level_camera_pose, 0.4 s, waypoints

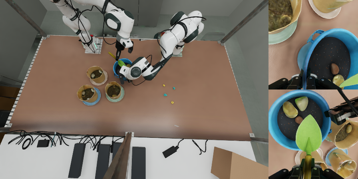R -144 746 533, -32 91 -25, -4 -27 -96, 17. L -67 876 426, -26 90 36, -28 -42 86, 10. Camera 1047, 1 95 31, 100 -1 0
R464687383468591475496473404017 L483719357474590536472458586010

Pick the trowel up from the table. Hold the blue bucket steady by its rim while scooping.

R464687383468592476496474404000 L483719357473590535471458586000
